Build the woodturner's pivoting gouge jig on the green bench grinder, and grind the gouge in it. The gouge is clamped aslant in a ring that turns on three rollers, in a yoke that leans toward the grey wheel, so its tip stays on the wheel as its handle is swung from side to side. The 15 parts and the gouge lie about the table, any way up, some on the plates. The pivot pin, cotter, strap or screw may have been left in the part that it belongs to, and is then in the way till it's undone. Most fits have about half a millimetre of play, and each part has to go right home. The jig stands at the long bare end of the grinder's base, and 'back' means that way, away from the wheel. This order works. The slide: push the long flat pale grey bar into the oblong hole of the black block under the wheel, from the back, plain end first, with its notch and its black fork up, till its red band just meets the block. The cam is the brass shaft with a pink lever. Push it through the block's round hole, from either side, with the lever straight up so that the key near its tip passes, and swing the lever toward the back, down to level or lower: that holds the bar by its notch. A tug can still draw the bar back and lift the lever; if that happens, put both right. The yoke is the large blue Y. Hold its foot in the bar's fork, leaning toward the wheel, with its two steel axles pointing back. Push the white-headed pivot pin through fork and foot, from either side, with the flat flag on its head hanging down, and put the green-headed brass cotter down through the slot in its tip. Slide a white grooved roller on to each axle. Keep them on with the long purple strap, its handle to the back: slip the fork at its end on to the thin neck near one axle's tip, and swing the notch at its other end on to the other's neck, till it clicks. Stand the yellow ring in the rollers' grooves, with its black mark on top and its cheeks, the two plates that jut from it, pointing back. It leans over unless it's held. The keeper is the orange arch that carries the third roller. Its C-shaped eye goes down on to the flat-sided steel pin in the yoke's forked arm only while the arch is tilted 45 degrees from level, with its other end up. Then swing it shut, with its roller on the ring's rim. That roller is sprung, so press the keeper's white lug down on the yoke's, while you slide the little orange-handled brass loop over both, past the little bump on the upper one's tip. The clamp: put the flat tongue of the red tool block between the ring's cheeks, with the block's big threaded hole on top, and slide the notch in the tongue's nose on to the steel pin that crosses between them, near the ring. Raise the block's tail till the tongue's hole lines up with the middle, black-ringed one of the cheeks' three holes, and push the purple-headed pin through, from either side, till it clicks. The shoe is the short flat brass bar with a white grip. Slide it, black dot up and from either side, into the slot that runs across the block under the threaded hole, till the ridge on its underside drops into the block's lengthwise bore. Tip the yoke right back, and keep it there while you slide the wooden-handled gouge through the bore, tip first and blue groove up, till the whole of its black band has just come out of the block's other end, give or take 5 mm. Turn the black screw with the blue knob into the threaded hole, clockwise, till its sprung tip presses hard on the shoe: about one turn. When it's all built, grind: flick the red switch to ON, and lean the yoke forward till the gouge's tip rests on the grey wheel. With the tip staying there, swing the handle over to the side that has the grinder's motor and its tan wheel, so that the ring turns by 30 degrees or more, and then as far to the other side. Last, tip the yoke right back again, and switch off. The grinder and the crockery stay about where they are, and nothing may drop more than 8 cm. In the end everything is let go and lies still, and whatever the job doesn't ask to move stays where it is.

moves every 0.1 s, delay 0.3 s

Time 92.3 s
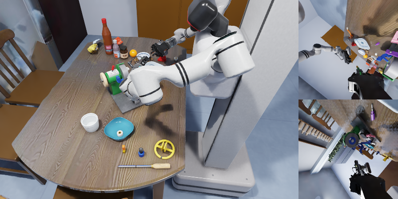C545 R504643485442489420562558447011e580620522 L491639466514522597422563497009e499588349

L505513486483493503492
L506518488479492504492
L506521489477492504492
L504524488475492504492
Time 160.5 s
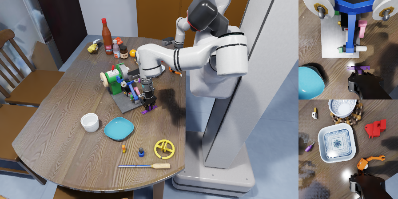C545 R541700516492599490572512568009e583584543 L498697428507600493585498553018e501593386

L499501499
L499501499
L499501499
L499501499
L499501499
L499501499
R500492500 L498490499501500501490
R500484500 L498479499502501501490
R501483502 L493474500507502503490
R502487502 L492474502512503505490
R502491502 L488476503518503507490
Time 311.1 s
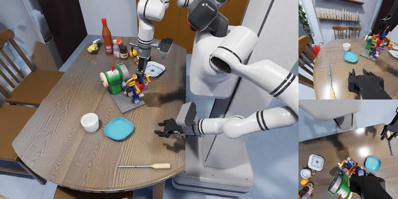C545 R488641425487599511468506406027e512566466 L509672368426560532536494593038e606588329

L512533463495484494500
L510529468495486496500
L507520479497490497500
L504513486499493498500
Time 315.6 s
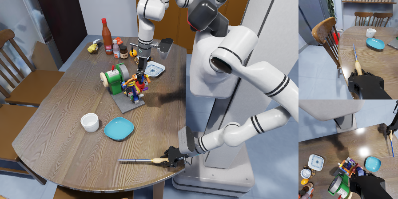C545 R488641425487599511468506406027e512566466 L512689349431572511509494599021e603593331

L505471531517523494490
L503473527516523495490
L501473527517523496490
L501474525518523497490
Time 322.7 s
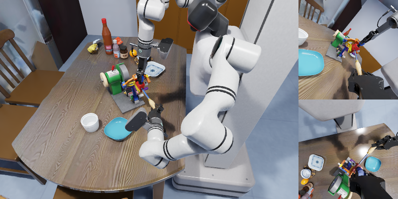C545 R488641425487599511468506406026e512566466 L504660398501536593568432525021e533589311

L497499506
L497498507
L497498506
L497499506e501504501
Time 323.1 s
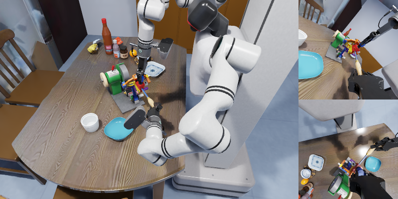C545 R488641425487599511468506406026e512566466 L503660400501535593568432525021e532589311

L497499507e501504501
L498499506
L498499505
L497499506
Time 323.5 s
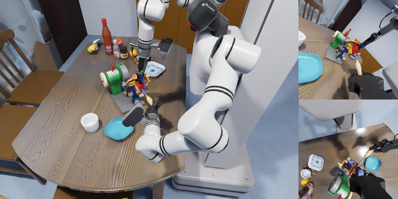C545 R488641425487599511468506406026e512566466 L501659403501535594568432525021e532590312

L497499506
L497499506
L497499507
L497499506
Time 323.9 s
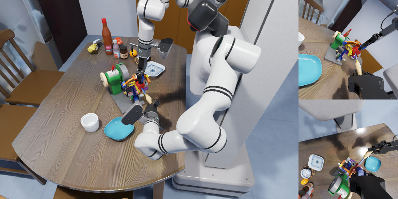C545 R488641425487599511468506406026e512566466 L500659405501535593568432525021e531590312

L497499506
L497499506
L497499506
L497499506
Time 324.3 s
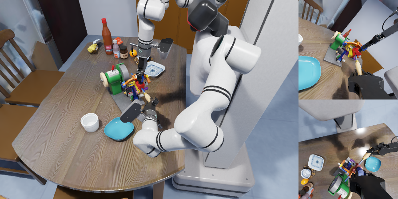C545 R488641425487599511468506406026e512566466 L499659407501535594568432525021e529590313

L497499507
L497499506
L498499505
L498499505
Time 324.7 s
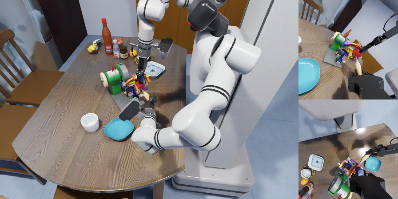C545 R488641425487599511468506406026e512566466 L498658409501535594568432525021e528591314

L499500503
hold
hold
hold
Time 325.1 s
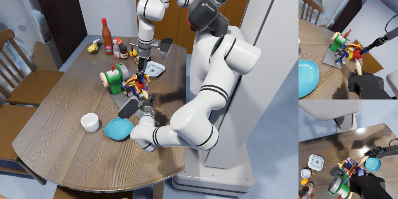C545 R488641425487599511468506406026e512566466 L497658411501535594569432525021e527591314

R500500499502507501500
R499501499504514502500
R500502499501528504500
R500502500496540507500
R500501500495543508500
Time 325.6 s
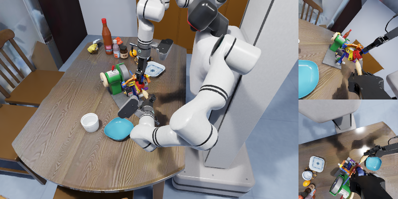C545 R488641424487598515451507413026e513566463 L497658411501535594568432525021e527591314

R500500500495543507500
R500500500498531504500
R500500501501519501500
R500500500499528503500
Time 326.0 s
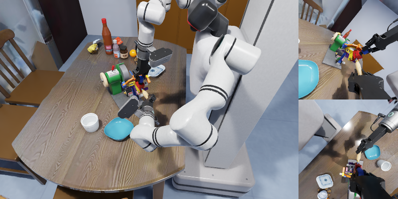C545 R488641424487598516412496453026e514566460 L497658411501535594568432525021e527591314

R500501500497540507500
R500501500496543509500
R500501500496543509500
R500501500497531504500
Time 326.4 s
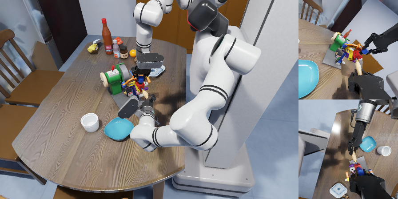C545 R488641425490598519401490497026e515566458 L497658411501535594568432525021e527591314

R500501500499519499500
R500501500499529503500
R500500500498541507500
R500500500497542509500
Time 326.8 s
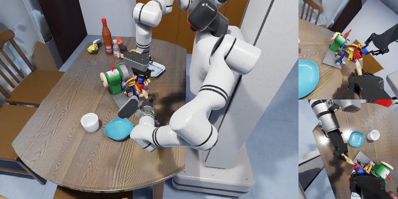C545 R488641425493598519411485543026e515567457 L497658411501535594568432525021e527591314

R500500501497543509500
R500501501497531504500
R499502500496519500500
R499502500497529503500
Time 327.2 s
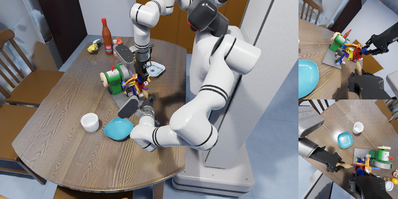C545 R489642424494598519461480590026e516567455 L497658411501535594569432525021e527591314

R499501500498541506500
R500501500498543508500
R500500501499544508500
R500500500500500500500
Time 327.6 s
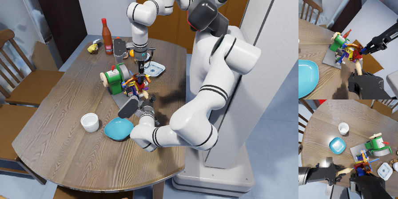C545 R488642424497598517509483598027e515568456 L497658411501535594569432525021e527591314

R500500500500500500504
R501500500500512502500
R501500500500505501500
hold
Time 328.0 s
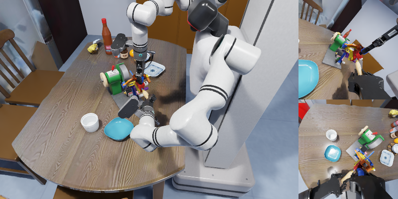C545 R488642424496598517531485594028e515568456 L497658411501535594569432525021e527591314

hold
hold
hold
R501500500500500499514 L500500500500499500514
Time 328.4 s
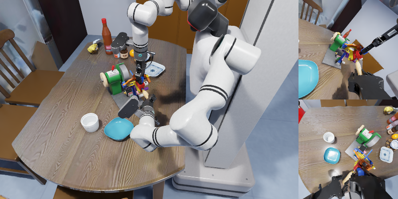C545 R488642424496598517533485593027e515568456 L497658411501535594569432525021e527591314

R501500500500500499512 L500500500500499500511
R500500499500500500508 L500500500500500500509
hold
hold
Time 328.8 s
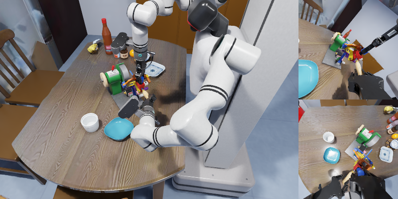C545 R489642425497598517534485593038e515568456 L497658411500535594568431525030e527591314

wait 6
R499490500500498500500 L500500500500500500505
R498481500500496500500 L500500500500500500505
R493479505500488499500 L500500500505499496500
R489482511500481499500 L500500500510497492500
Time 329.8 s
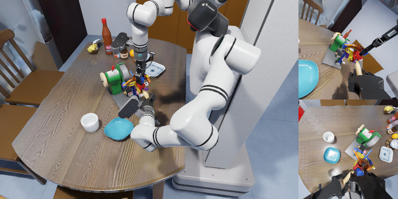C545 R489641424497598517532485593038e515567456 L497658411501535594568431525032e527592315

R482486519500473499500 L501500501513496490500
R478491525501465498500 L502499502513496490500
R474495529501462498492 L501499502513496490500
R473498530502460498492 L501499502512496490500
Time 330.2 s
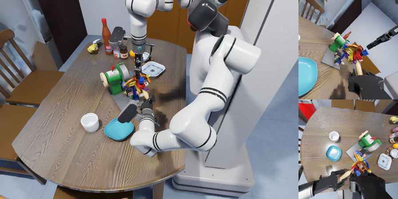C545 R485634427493599516503484599038e515563460 L497658411500525597561423519035e528598317

R472501532503460498495 L502499502512495490500
R472502531503460499500 L502499502512495490500
R472505532503460499500 L501500502512495489500
R473507532504460500500 L501499502511494489500
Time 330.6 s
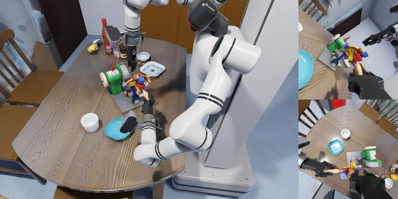C545 R473633440487598513438482577031e512563472 L497658411496507600547412508035e530609324

R474510532505460500500 L502499502511494489500
R474512531506459500500 L501500501511494488500
R473515532507460501500 L500499502510494488500
R474517531507460501500 L501498502510494489500
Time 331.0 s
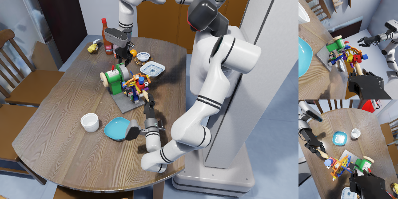C545 R463635450481598509407479531031e511565482 L497658411489495599535406499035e533617330

R477519529506465501500 L500499500508494490500
R480521526505470501500 L500499501507495491500
R486522520504479501500 L499499499505496494500
R490522515504486500500 L500500500504497496500
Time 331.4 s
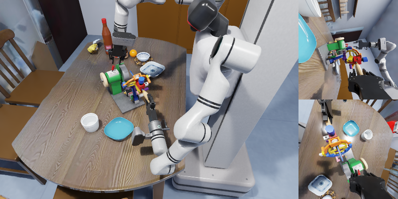C545 R453642461475597506407478471031e511568490 L497658411480484597519403488035e536623337

R495519508502492500500 L499500500502499498500
R500517503
R502512502 Le503500497
R501508501 Le504500496
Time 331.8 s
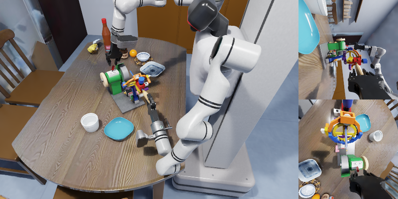C545 R448650466473596505417479448031e512573494 L497658411475481595513402484035e538626340

R501505501
R501503501
R501502502
R501501502
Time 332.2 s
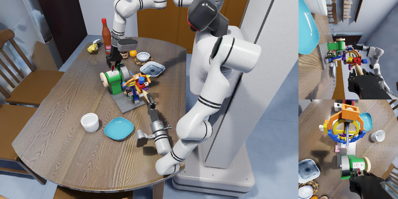C545 R448653466473596504417479448031e512575495 L497658411475481595513402484035e538626341

R501501502
R501501502
R501501502
R500501502
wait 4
L500500500500499500465
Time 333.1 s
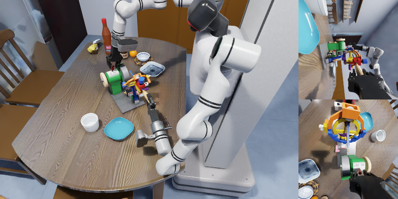C545 R448653467473596504417479448031e512575495 L497658411475481595513402484035e538626341

L500500500500500500465
L500500499499500500477
L500500500500500500480
L500501498500500500480
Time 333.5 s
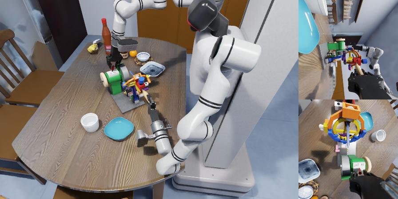C545 R448653467473596505417479448031e512575495 L497658411475480595513402483021e538626340

L500500500500500500480
hold
hold
hold
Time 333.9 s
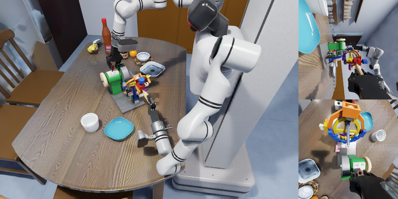C545 R448653467473596505417479448031e512575495 L497658411475481595513402483021e539626340

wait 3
R495500497
R490500494
R488499490
R488499489
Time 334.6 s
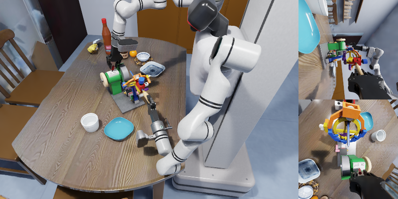C545 R447653467473596505417480448031e511575492 L497658411475481595513402484021e539626340

R489499490
R490499490
R494499492
R497499494
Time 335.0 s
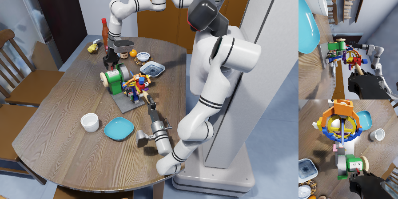C545 R442654465474596505417480448031e511574486 L497658411475481595513402484021e539626340

R501499496
R503499498
R504499500 L497494505496500498490
R503499504 L494488510492500496490
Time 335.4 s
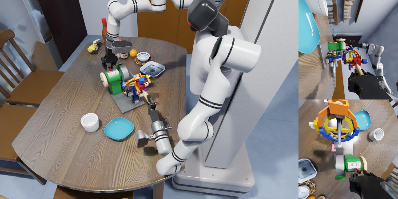C545 R442653463473596505417480448031e510574484 L497658411475481595513402484021e540624336

R501501504 L493487508489500495490
R500503504 L492488508489499495490
R499503503 L492488510490499495490
R500502502 L492488510490500494490
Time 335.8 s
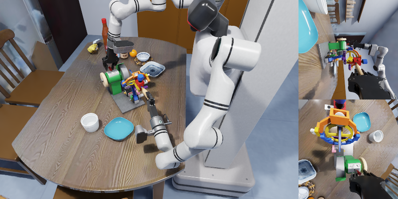C545 R443654464473596504417479448031e511575487 L495654416474493596507400494021e542616325

L491489511490500494490
L490489512490500495490
L491490512490500496490
L492492511491500497490
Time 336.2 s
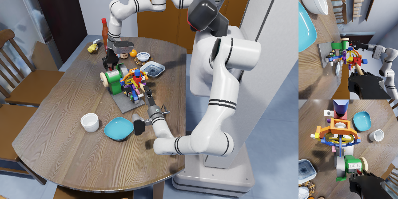C545 R443654464473596504417479448031e511575487 L492649421474508596498400508021e541606316

L494495507495500498490
L495496506496500498490
L495496507496500498490
L497497505497501499490
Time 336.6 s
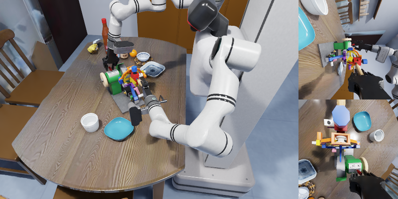C545 R443654464473596504417479448031e511575487 L490646424474519595493402518021e536598313

L497497504498500499490
L497497505497500499490
L497497505497500499490
L497497505497500499490
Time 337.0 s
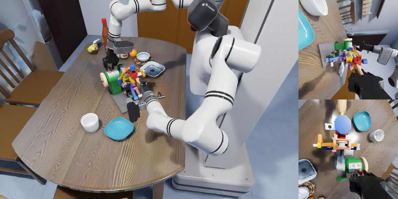C545 R443654464473596504417479448031e511575487 L488645426475524594491403522021e533595313

L498497505498500498490
L498498504
L498498503499501500490
L499498503
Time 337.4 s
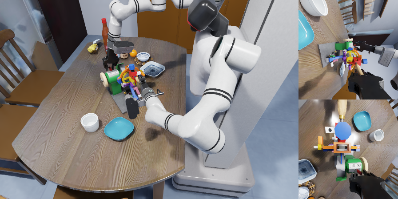C545 R443654464473596504417479448031e511575487 L487645428475528593489404525021e531593313

L499498502
hold
hold
hold
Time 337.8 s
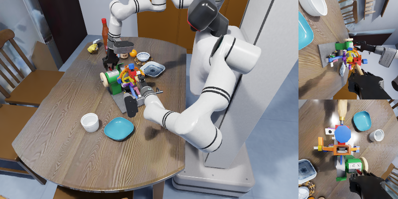C545 R443654464473596504417479448031e511575487 L487644428476529593489404527021e530592313

hold
hold
L497499499503500494490
L495500497505500489490
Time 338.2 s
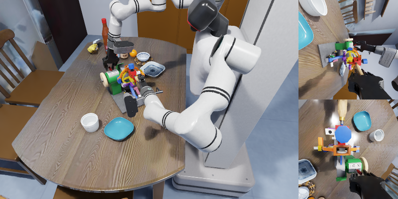C545 R443654464473596504417479448031e511575487 L487644428476529593489404527021e529592314

L494500497506501489490
L493500497507501489490
L493501498507500489490
L492500499507500489490
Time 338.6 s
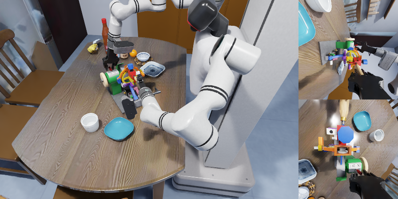C545 R443654464473596504417479448031e511575487 L485644427479526594477405521021e527591315

L492501499507501488490
L492502499507501488490
L493502498507500489490
L494503498507500489490
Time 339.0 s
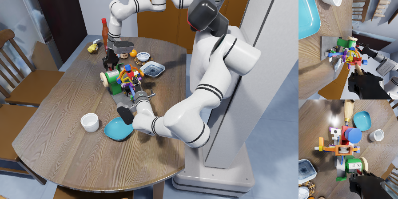C545 R443654464473596504417479448031e511575487 L482645426484519597460409511021e523593318

L496502499504500493490
L497502500503501494490
L496503499505501492490
L497503499504500493490e500513507
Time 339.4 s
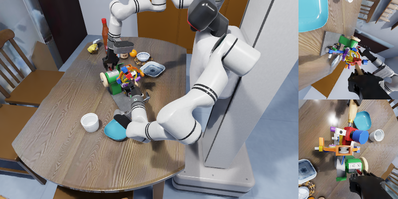C545 R443654464473596504417479448031e511575487 L480645425486513598448415504021e520596322

L497503500504500493490e502512507
L496504499504500493490
L497503500503500494490
L498502500502500496490
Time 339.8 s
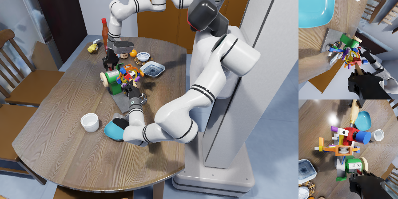C545 R443654464473596504417479448031e511575487 L479646424488508599439421499021e519600325

L499502501
hold
hold
L500501500
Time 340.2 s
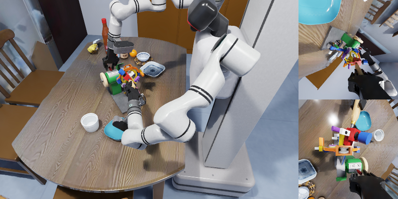C545 R443654464473596504417479448031e511575487 L478647423488506599434425497021e518602327

L500500500
hold
hold
hold
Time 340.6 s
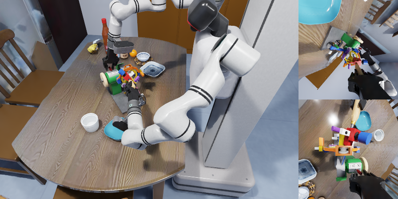C545 R443654464473596504417479448031e511575487 L478647423488506599434425497021e518602327

hold
hold
hold
hold
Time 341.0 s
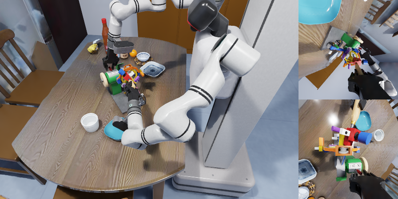C545 R443654464473596504417479448031e511575487 L478647423488506599434425497021e518602327

hold
L502499501497500505490
L505497503494500510490
L506496503493499512490
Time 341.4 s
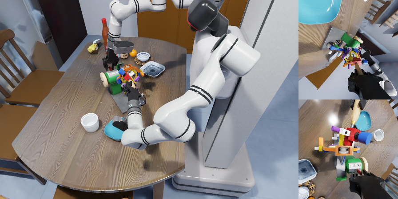C545 R443654464473596504417479448031e511575487 L478647424488506599435424497021e519601325

L505497502493499513490
L505497501493500512490
L505497502493500512490
L505497502492499513490
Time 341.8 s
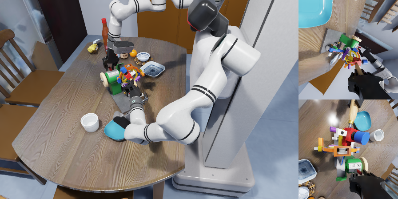C545 R443654464473596504417479448031e511575487 L480645425487512598447415503021e521597322

L506498502493499512490
L505498502493499512490
L505498503493499512490
L505499503493499512490
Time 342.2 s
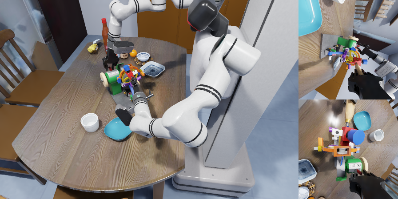C545 R443654464473596504417479448031e511575487 L483644427483521596465407514021e524593317

L505499503493499512490
L506500502493499512490
L506500502493499513490
L506501502493499512490
